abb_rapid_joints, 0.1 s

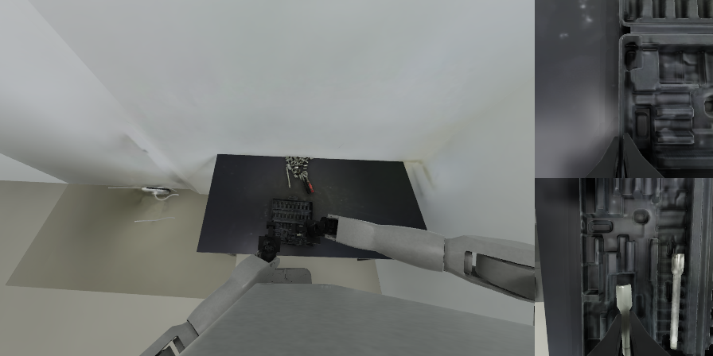R joints -32 -47 91 93 -16 -30 21, 325 -111 69, 2 34 -94, 100 -6 0, 6. L joints -14 20 -43 -87 40 21 -38, 321 54 27, 53 -3 -85, -8 -100 -2, 4. Torso joints -37. Base. Head 0 63. Camera 162 57 976, 46 1 -89, 1 -100 -1
T_ROB_R: MoveAbsJ [-32.2,-46.6,91.3,92.6,-15.9,-29.7,20.5], vmax, fine, tool0;
T_ROB_R: g_MoveTo 6.0;
T_ROB_L: MoveAbsJ [-13.6,19.6,-43.1,-87.1,39.7,20.9,-38.4], vmax, fine, tool0;
T_ROB_L: g_MoveTo 3.8;
Set_torso [-36.7];
Set_base [0.0,0.0,0.0];
Set_head [0.0,62.6];

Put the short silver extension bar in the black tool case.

T_ROB_R: MoveAbsJ [-31.4,-44.8,91.6,88.3,-15.8,-27.6,20.2], vmax, fine, tool0;
T_ROB_R: g_MoveTo 0.0;
T_ROB_L: MoveAbsJ [-13.6,19.6,-43.1,-87.4,40.1,20.9,-37.8], vmax, fine, tool0;
T_ROB_L: g_MoveTo 0.0;
